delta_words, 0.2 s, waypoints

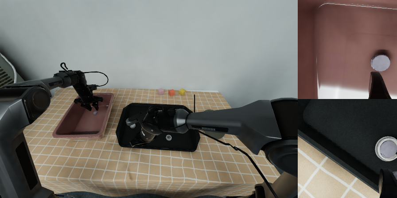R -17 478 239, -14 97 22, 84 0 54, 18. L -328 481 433, 0 100 6, 99 0 10, 35. Camera 534, 0 68 73, 100 0 0

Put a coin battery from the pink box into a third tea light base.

R left 1 down 2 away 5 tipaway 0 close 6 L left 3 down 3 near 4 tipnear 1 open 1
